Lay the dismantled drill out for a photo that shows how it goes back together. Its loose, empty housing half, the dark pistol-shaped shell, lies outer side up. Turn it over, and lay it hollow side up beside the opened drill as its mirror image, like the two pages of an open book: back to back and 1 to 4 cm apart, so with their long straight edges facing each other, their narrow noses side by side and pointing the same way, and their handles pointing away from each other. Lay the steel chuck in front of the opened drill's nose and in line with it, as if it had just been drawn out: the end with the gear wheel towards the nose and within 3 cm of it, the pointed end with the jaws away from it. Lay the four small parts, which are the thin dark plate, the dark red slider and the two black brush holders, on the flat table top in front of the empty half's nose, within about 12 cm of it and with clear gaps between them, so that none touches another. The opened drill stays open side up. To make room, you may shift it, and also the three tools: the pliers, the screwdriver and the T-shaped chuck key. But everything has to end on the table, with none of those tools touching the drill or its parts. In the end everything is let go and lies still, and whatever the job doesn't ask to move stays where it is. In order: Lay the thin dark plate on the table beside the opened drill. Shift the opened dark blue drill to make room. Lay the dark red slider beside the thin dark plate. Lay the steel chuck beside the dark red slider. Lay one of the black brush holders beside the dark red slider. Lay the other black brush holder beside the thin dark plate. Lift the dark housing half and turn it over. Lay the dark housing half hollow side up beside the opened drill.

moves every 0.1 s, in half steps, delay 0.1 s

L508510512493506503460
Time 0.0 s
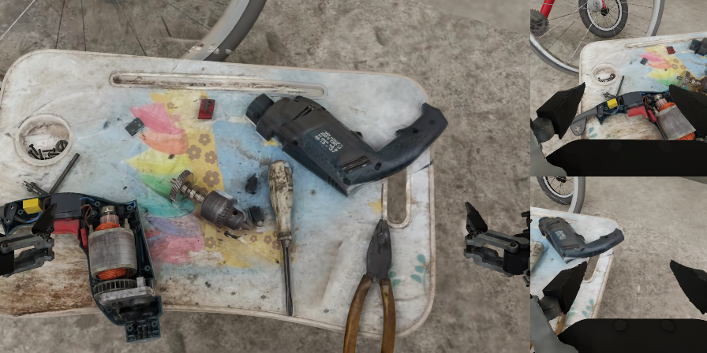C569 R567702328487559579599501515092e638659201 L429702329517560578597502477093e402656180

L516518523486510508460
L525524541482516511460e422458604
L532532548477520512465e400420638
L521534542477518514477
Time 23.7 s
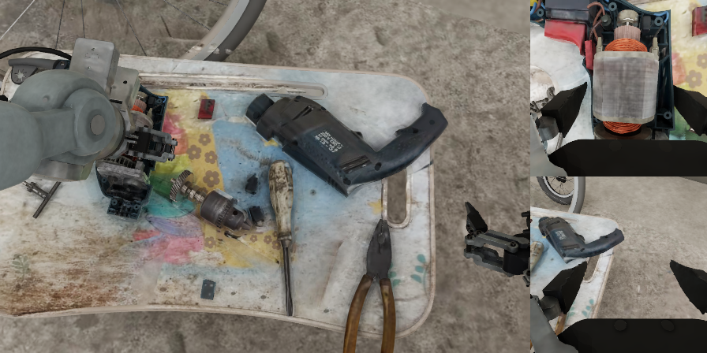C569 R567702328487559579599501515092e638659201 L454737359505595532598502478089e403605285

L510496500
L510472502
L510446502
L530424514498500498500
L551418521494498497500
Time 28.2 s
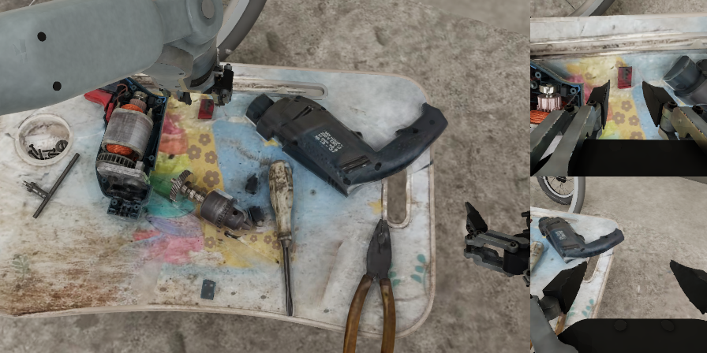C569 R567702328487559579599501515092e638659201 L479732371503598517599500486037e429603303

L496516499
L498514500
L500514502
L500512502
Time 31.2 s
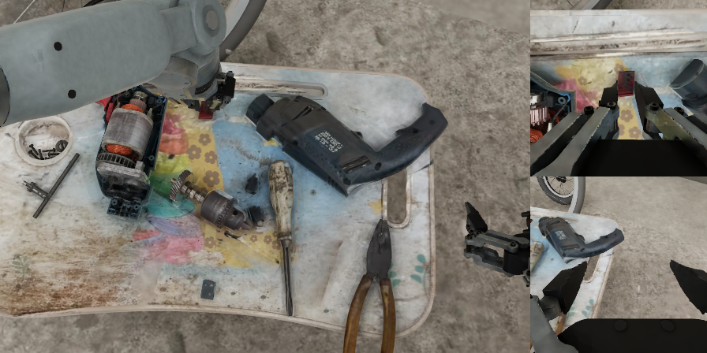C569 R567702328487559579599501515092e638659201 L479737372503598517599499488018e431607304

L500500500500500500495
L500500500500500500495
L500500500500500500506
hold
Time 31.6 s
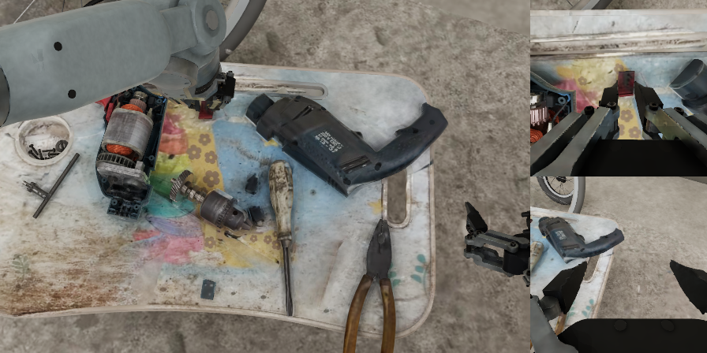C569 R567702328487559579599501515092e638659201 L479737372503598517599499488018e431607304

hold
hold
L500474500
L500448500
L497422483
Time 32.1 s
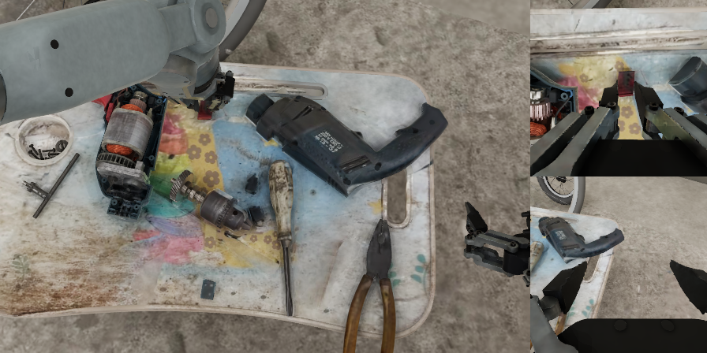C569 R567702328487559579599501515092e638659201 L479736371503599517599499488018e431606303

L493414460
L493442440e438470462
L492474430e437492464
L493492424
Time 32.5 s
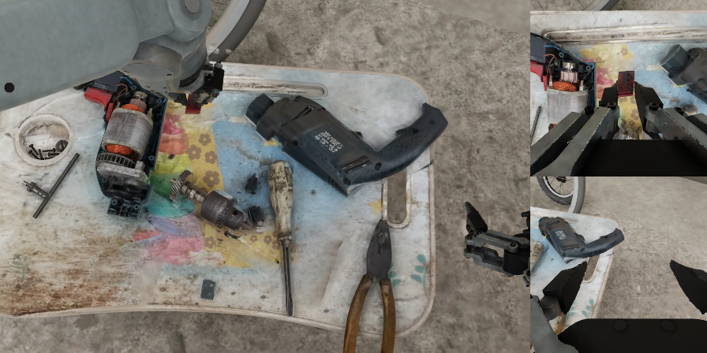C569 R567702328487559579599501515092e638659201 L476721366502598518599500489018e422596298

L493492428
L490494429
L487500427
L489500427e453510465
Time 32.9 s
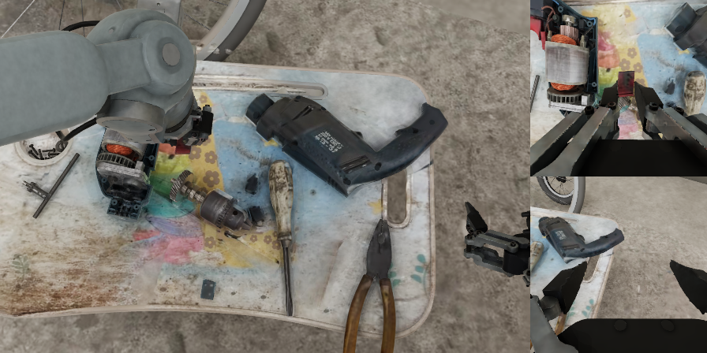C569 R567702328487559579599501515092e638659201 L473720349503598517599499489018e411595291

L487500427e452516463
L491502427
L491502425
L487502427
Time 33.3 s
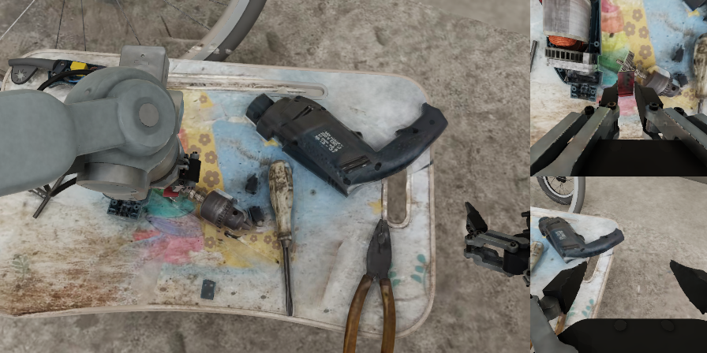C569 R567702328487559579599501515092e638659201 L470720335503598517599499488018e402597283

L488504433
L489516437e469526470
L490526441e472534473
L496522457
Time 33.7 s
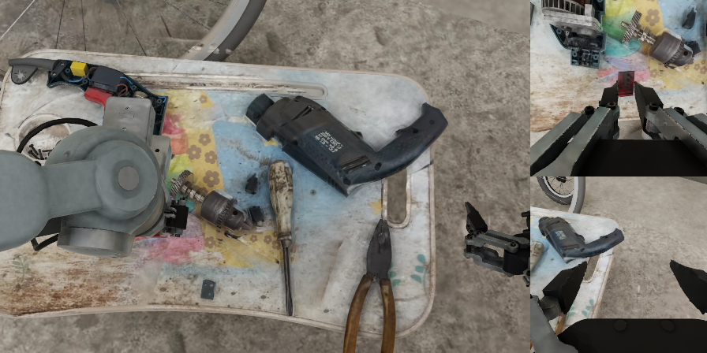C569 R567702328487559579599501515092e638659201 L467722322502598518599500488018e396599277

L500528478
L498538489
L498534487
L499526496
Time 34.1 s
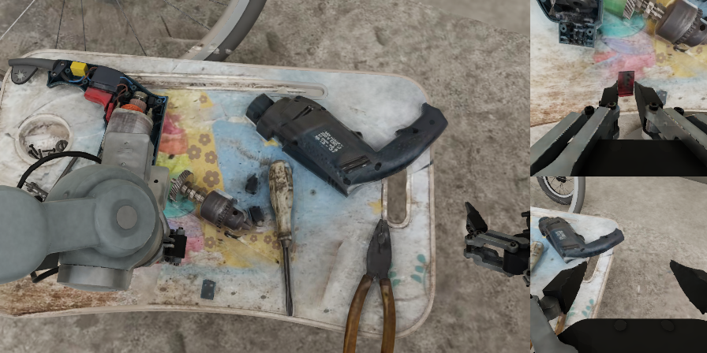C569 R567702328487559579599501515092e638659201 L466729317503598517599499488018e395603276

L500524502
L500524500
L502520502
L502516502e502518502
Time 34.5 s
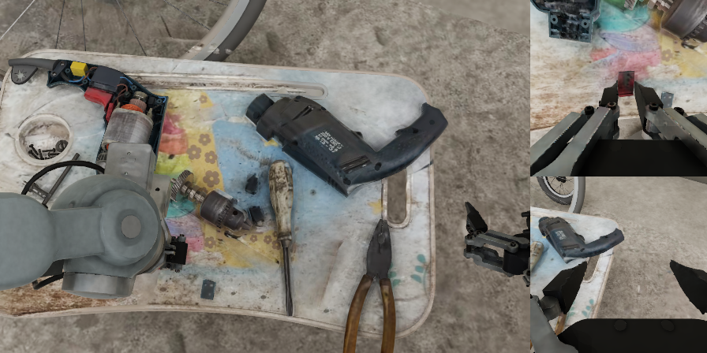C569 R567702328487559579599501515092e638659201 L466733317503598517599499488018e396605278

L500514502e500518500
L498514502
L498516502
L502512502
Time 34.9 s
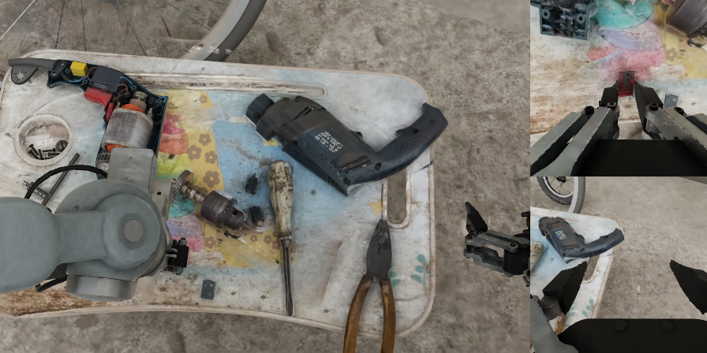C569 R567702328487559579599501515092e638659201 L466736317503599517599499488018e396608278

L502506500
hold
hold
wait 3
L500500500500502502514
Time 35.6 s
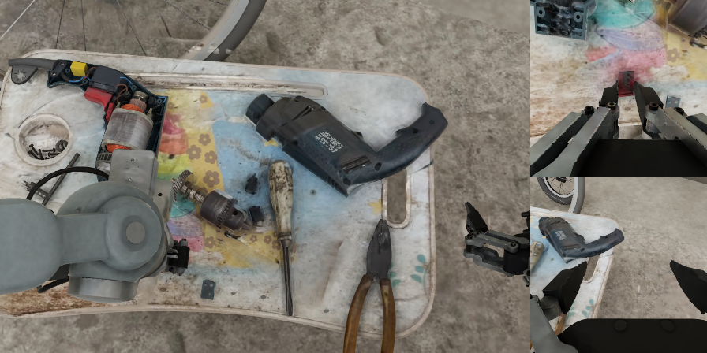C569 R567702328487559579599501515092e638659201 L466737317503598517599499488018e396608278

L500500500500502502511
L498500500500500500508
hold
hold
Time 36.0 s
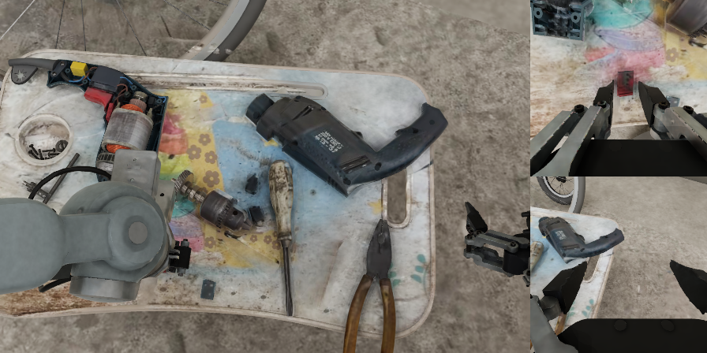C569 R567702328487559579599501515092e638659201 L466737317503599517599500487028e396608279

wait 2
L502474502500498500500
L503448505500494500500
L514446515500482500500
L519458518498470500500
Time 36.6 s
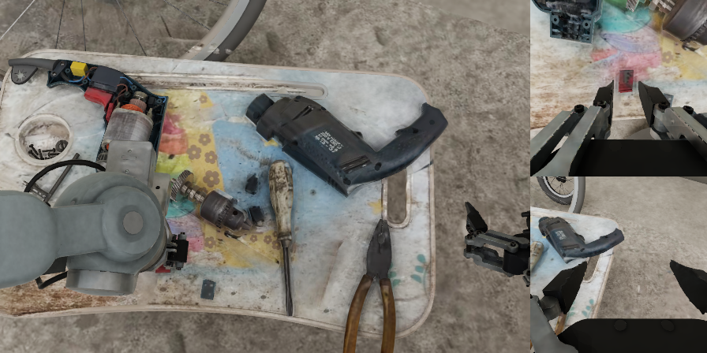C569 R567702328487559579599501515092e638659201 L466731318502599517600500492028e396606278

L523472520498466498500e510516514
L520480524500466498500e508526512
L521490518498466500500
L523492520496466499500
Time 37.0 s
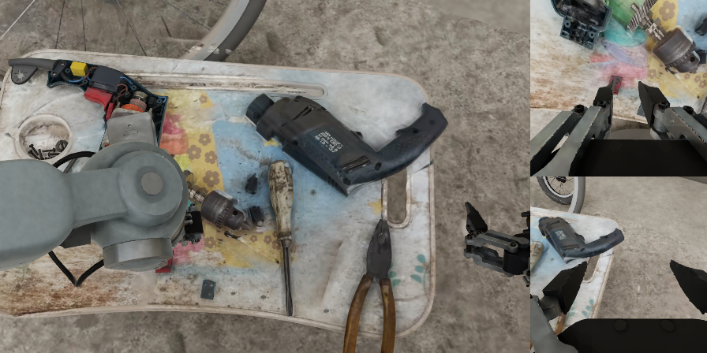C569 R567702328487559579599501515092e638659201 L470726321498599515599499517028e397608280

L520492522496466499500e514540515
L518494524498466500500e509552508
L523498518498466498500
L523498518496466497500
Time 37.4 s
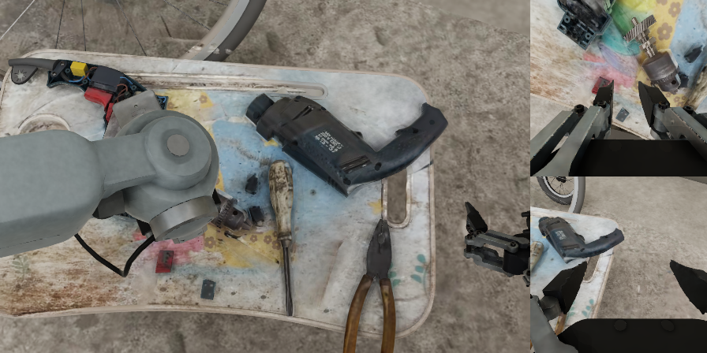C569 R567702328487559579599501515092e638659201 L474725325495599513591499541028e401615283

L521496518496464497500e516548511
L518496522498464500500e515558507
L523500518496466497500
L523498518496468497500
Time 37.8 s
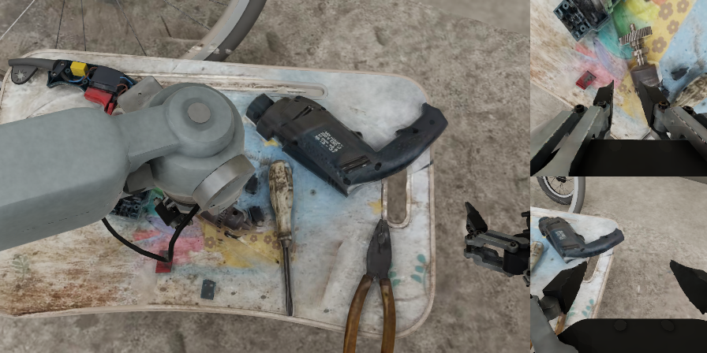C569 R567702328487559579599501515092e638659201 L478724329494599509577499563028e404623286

L512498512498480500500e514536502
L509498508498484500500e511542498
L511500506498482498500
L514498511498482500500
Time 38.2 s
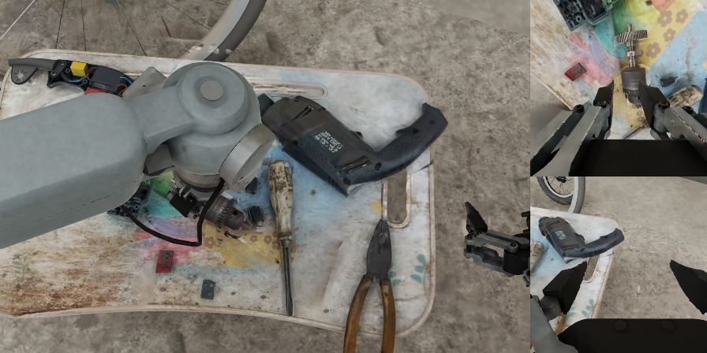C569 R567702328487559579599501515092e638659201 L481724332493600507566499575028e407629287

L511498508498484500500
L511498508498484500500e512532500
L511498506498482500500e513538498
L512500502498490498500
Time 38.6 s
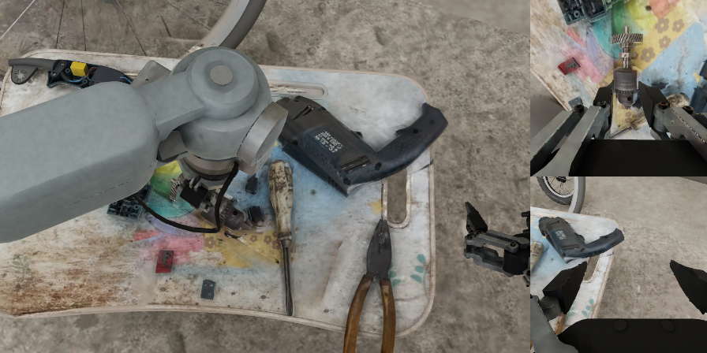C569 R567702328487559579599501515092e638659201 L482723334492599506558500582028e410632288

L504500501
hold
hold
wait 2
L500504500500500500536
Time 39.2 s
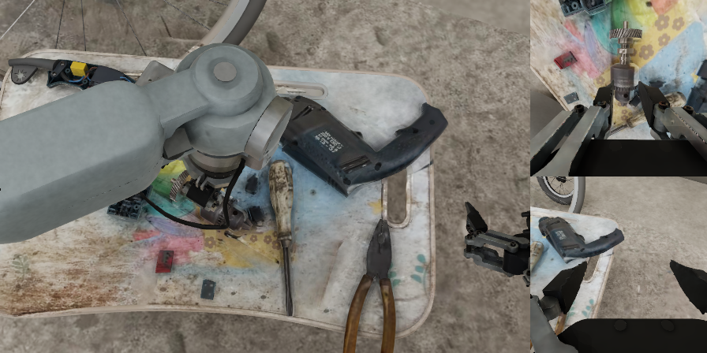C569 R567702328487559579599501515092e638659201 L484724334493600505554500584028e411635288

L498508500500498500536
L498512502500498500528
L498516502500498500511
L498526502e505528493
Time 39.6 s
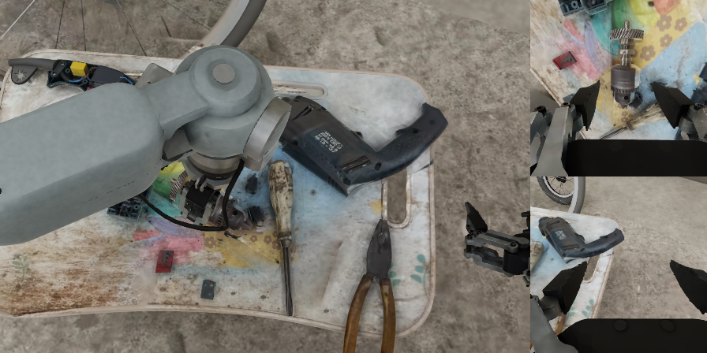C569 R567702328487559579599501515092e638659201 L483725334493600505553500585061e411636288

L500534500e506534491
L503524496
L504518501
L503518505
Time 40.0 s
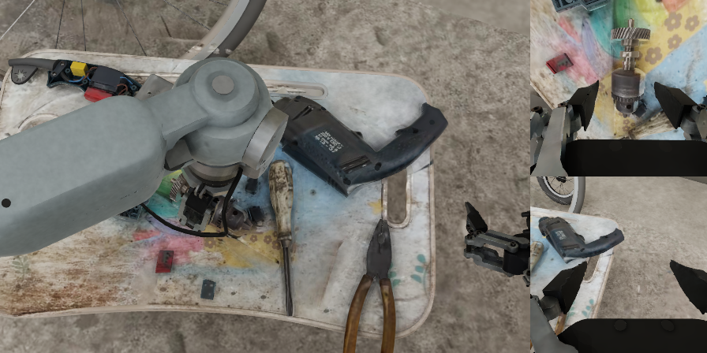C569 R567702328487559579599501515092e638659201 L483731334492600505553500585064e411640286

L502520500
L500516500
L502512498
L502512500e505518495
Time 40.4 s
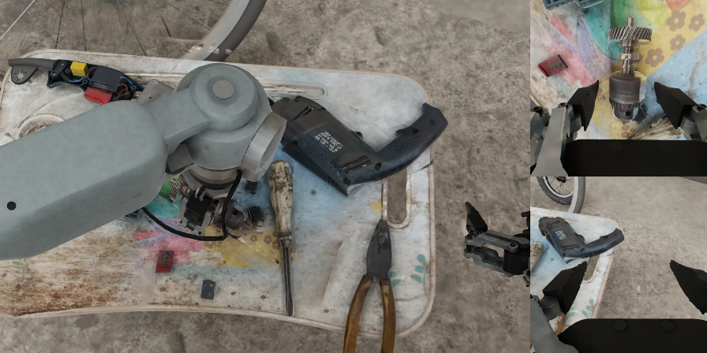C569 R567702328487559579599501515092e638659201 L482734334493600505553500585064e412642286

L502514500e505520495
L502516498
L504508501
L504502501
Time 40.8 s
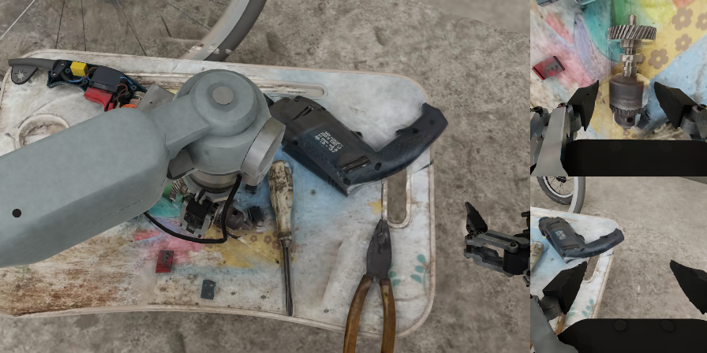C569 R567702328487559579599501515092e638659201 L482736334492600505553500585064e412645285

L504500501
L504500501
L504500501
L504500501
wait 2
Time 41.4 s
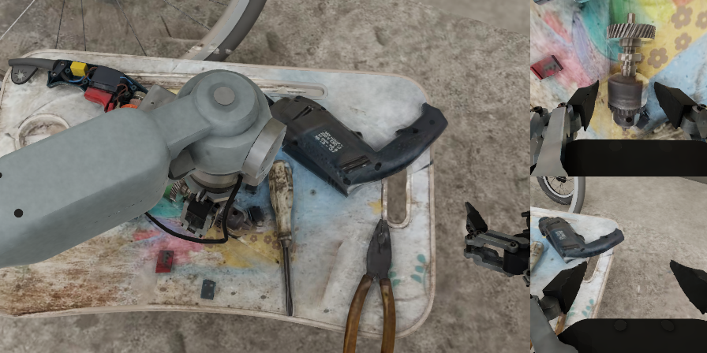C569 R567702328487559579599501515092e638659201 L482737334493600505553500585064e413645285

hold
L500500500500500500460
L500500500498500500460
L500500500498500500460
L500500498500500500460
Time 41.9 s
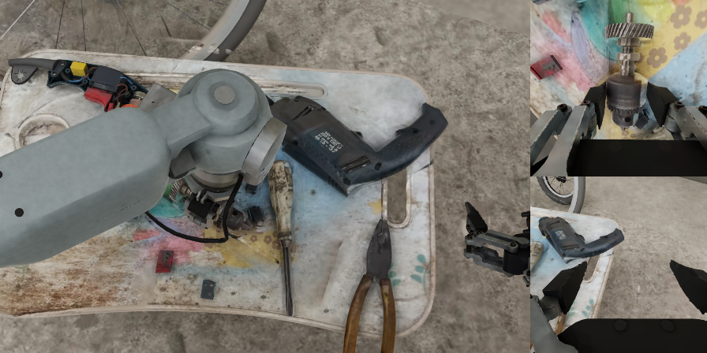C569 R567702328487559579599501515092e638659201 L483737335493600505553500585043e413645285

L500500498500500500460
L500500498500500500460
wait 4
L500472498
L498446498
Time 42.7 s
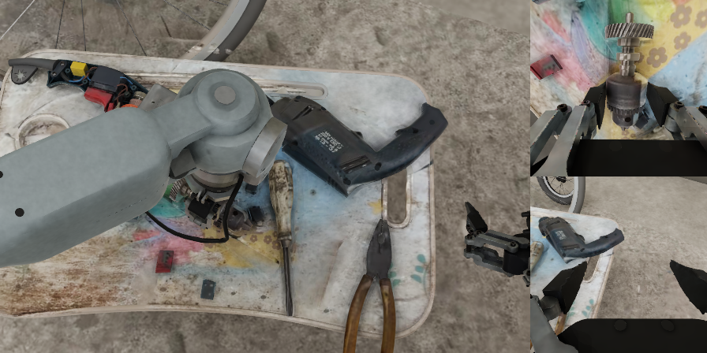C569 R567702328487559579599501515092e638659201 L483736334493600504553501585043e412644285

L488426498502514500490
L477422494502528498490
L468444484500534498490
L469462482502534498490
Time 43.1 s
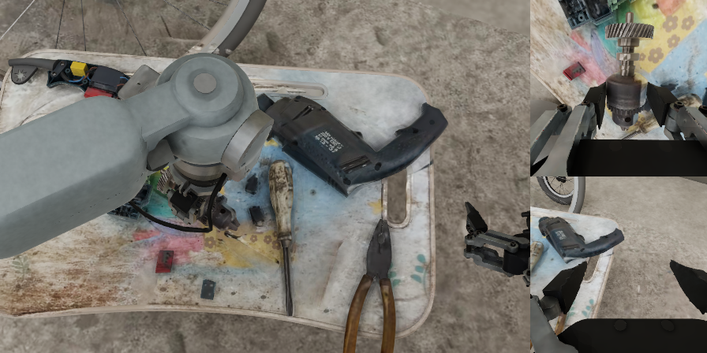C569 R567702328487559579599501515092e638659201 L479724332493600505564501577043e407638283

L469478478502534500490
L469484480500536500490
L467490482500536500490
L465492481502534498490
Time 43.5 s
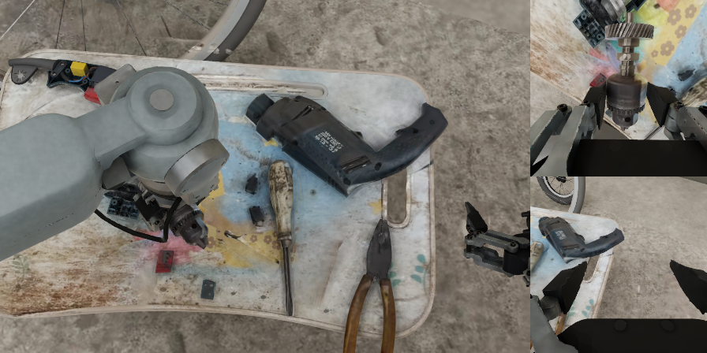C569 R567702328487559579599501515092e638659201 L472721327495600506582501557043e399634277

L465492481502536498490
L465494481502536500490
L467494482502536500490e470468466
L467494480502536500490e470466464
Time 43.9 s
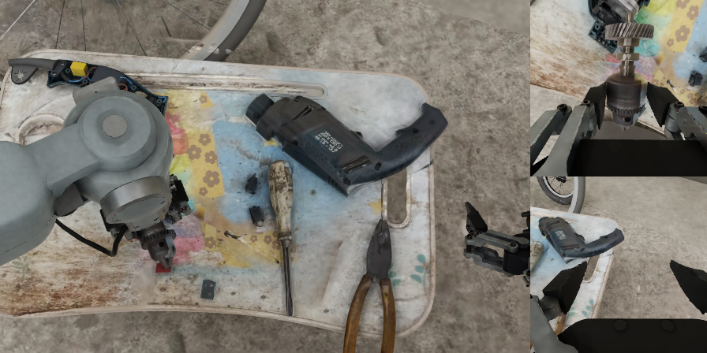C569 R567702328487559579599501515092e638659201 L465721322497600507594500534043e392630269

L462494483502534500490
L465496481500534500490
L465498481502534500490
L465498481502536500490
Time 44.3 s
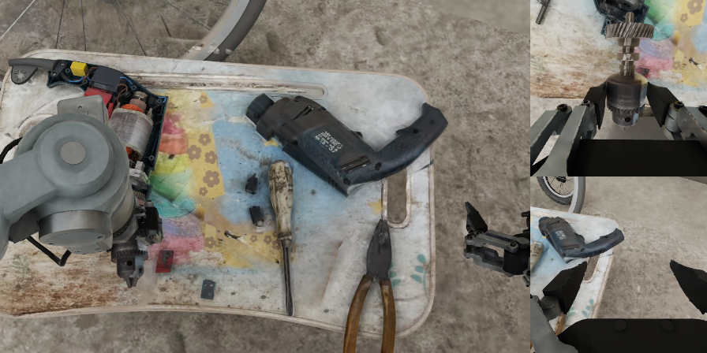C569 R567702328487559579599501515092e638659201 L457721318499600508600500508043e386625261

L467504482500532500490
L471510483500528500490
L476514488500522500490e490456488
L481514491500518500490
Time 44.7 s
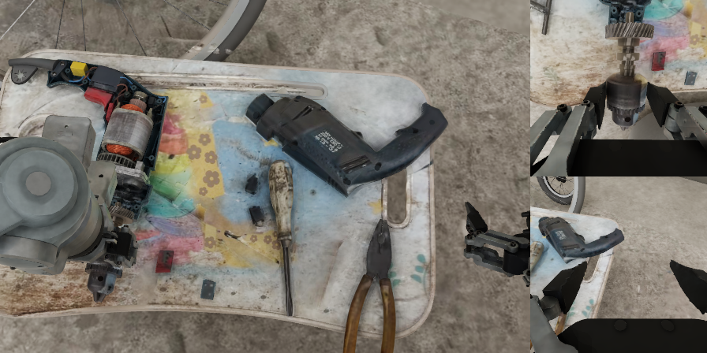C569 R567702328487559579599501515092e638659201 L451723313501600508599500485043e382621254

L480522498502516500490
L478530498502512502490
L486522498502506502490
L495518503
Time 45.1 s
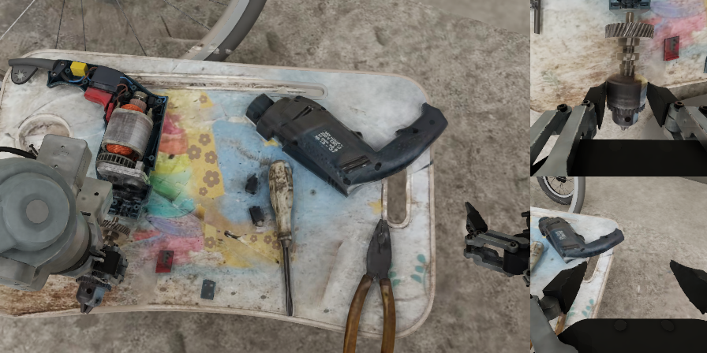C569 R567702328487559579599501515092e638659201 L448728311502600508597500475043e382613255

L501520504e507488518
L499522504e510484524
L497514508
L496510509
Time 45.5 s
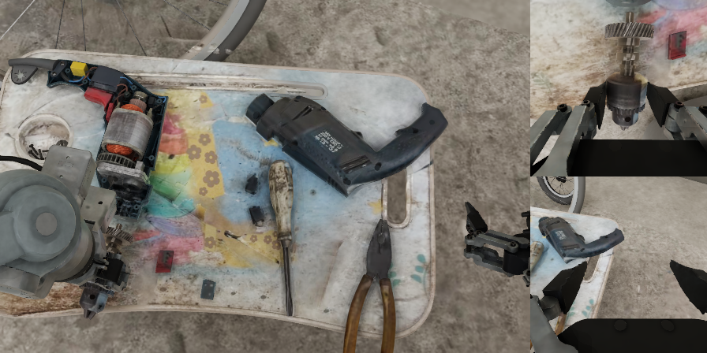C569 R567702328487559579599501515092e638659201 L448733311502600508597500475043e383612258

L499510506
L501512506e509486520
L499512506e510480522
L499504508
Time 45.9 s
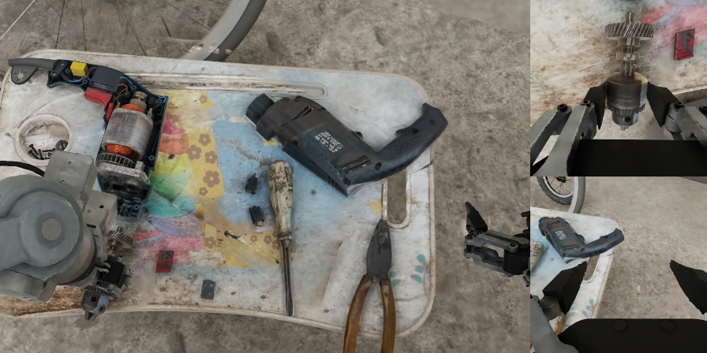C569 R567702328487559579599501515092e638659201 L448736311502600508597500475043e384611260

L497500508
L499498508
L501496508
L501496508
L501496508
L501496508
L499496508
L499496508
L501498506
L501498506
L501498504
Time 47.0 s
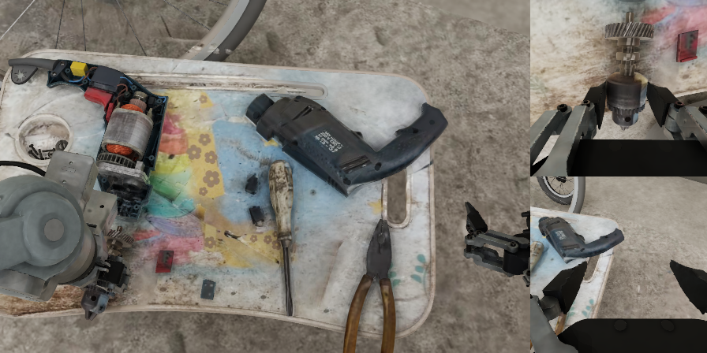C569 R567702328487559579599501515092e638659201 L448736311502600508597500475043e385610262

L499498504
L499498504
L499498504500500500514
L499498504500500500511
L501496504500500500509
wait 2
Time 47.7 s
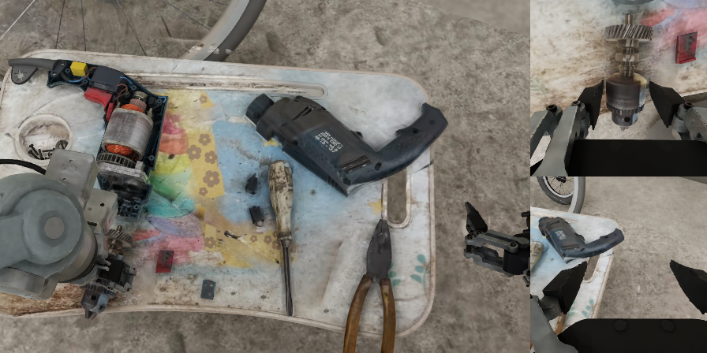C569 R567702328487559579599501515092e638659201 L448736312502600508597500475052e385610261

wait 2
L500472502
L502444502
L528444513502492498500
L553458522502484498500
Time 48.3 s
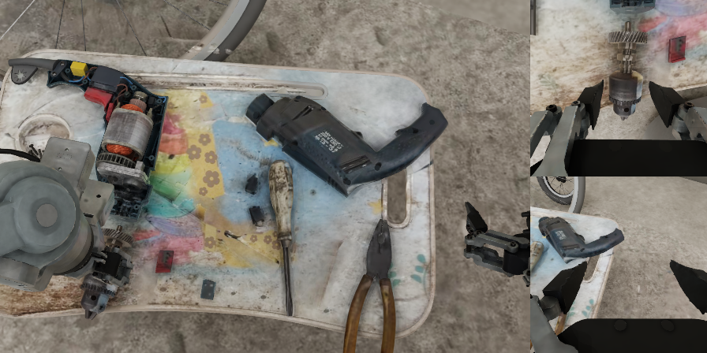C569 R567702328487559579599501515092e638659201 L449729312502600508597500476052e385607261

L563466523500482500500e534474561
L562482527500480500500e543480569
L560500529502480500500
L562508527500478500500
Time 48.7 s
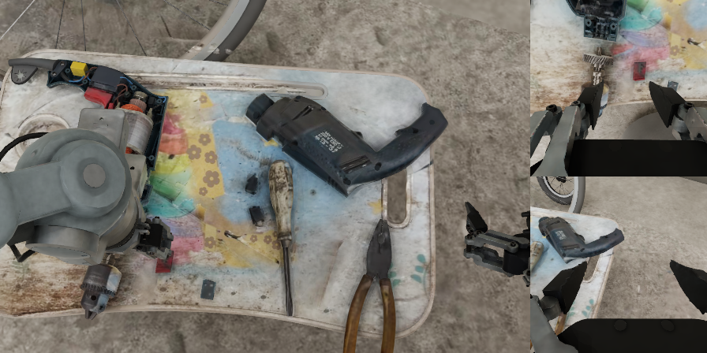C569 R567702328487559579599501515092e638659201 L461724317501600508600500491052e391604272

L542506516500486502500
L541508520500486502500
L555512522500480500500e537538541
L568510530500480500500e541550544
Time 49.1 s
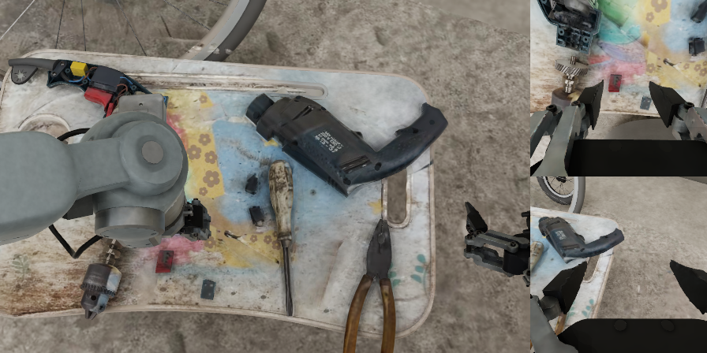C569 R567702328487559579599501515092e638659201 L470725321499600508600500502052e399605281

L544508516498486500500
L543506520500486498500
L545508520500482500500
L549508521500484500500e531556522
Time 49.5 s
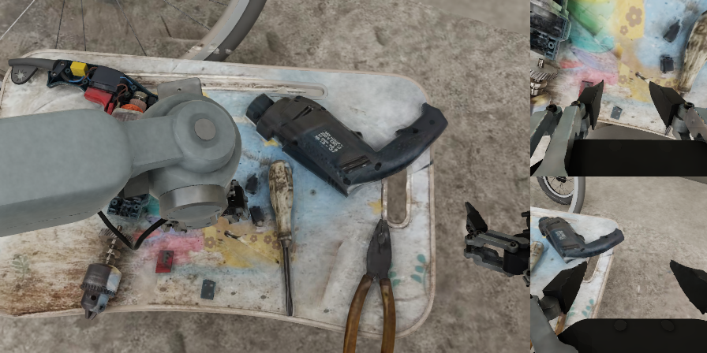C569 R567702328487559579599501515092e638659201 L483726326499600508599500516052e407613289

L536508517500486500500e519562509
L528510511500488500500
L525504511500492500500
L519504507500492500500e512532502
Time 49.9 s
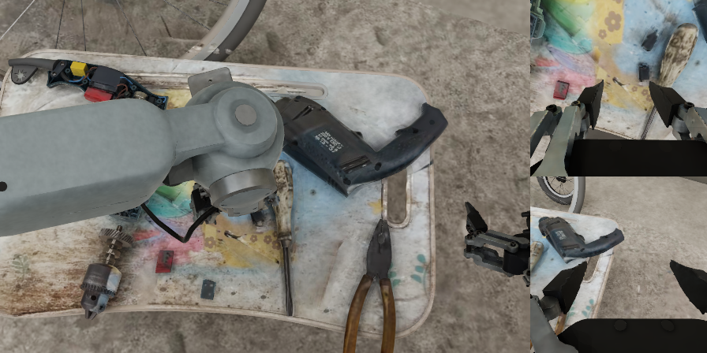C569 R567702328487559579599501515092e638659201 L490727329498600508597500524052e412621293

L515504507500494500500e507538497
L516506503500496498500
L513504506500496500500
L511504506500494500500
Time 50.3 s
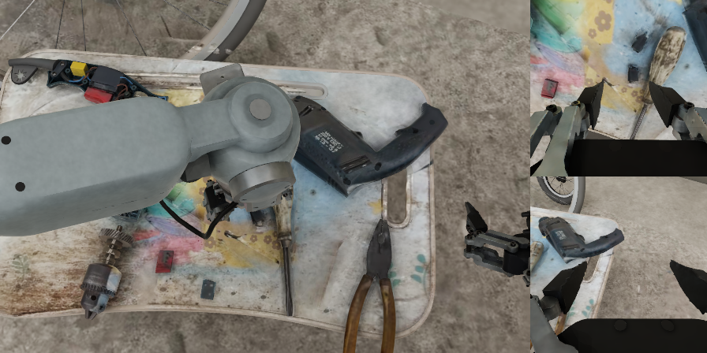C569 R567702328487559579599501515092e638659201 L493728330498600508596500528052e414626293

L513504504e510524502
L508504501e505526497
L504504499
hold
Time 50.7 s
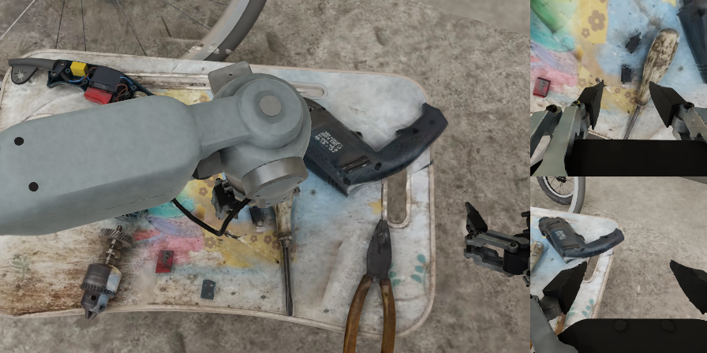C569 R567702328487559579599501515092e638659201 L496728331498600508595500530052e416629294

hold
hold
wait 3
L498506502500500500475
L498512502500500500475
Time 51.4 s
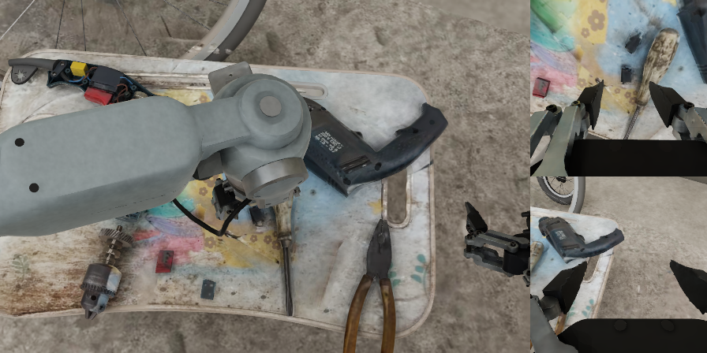C569 R567702328487559579599501515092e638659201 L496728331498600508595500530052e416629294

L498512502500500500481
L500514500500502500493
L502514500e503520496
L500514500500502500500e501522494
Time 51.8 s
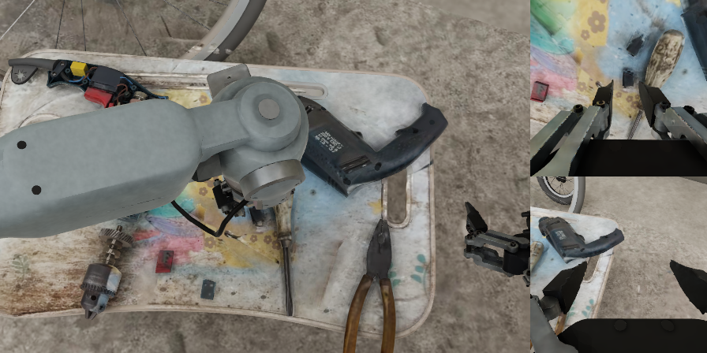C569 R567702328487559579599501515092e638659201 L495731332497600509595500530028e416631293

L500514500
L498514502500502500500
L500512500
L502514500
